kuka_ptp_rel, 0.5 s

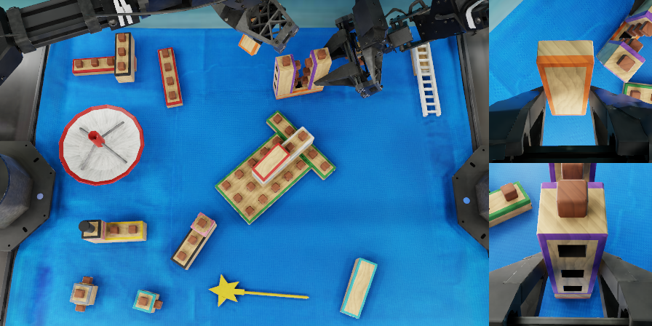R joints -59 21 36 88 56 -140, 240 -125 51, -18 84 -51, 98 21 -2, 31. L joints 24 22 -17 12 66 -30, 251 -7 188, 31 -22 -92, -64 -77 -4, 31. Camera -174 -5 791, 30 2 -95, 2 -100 -2

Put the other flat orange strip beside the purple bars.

R: GRIP(0.0)
L: PTP_REL {A1 0.34, A2 0.96, A3 -3.09, A4 -2.72, A5 0.66, A6 -18.26}
L: GRIP(0.0)
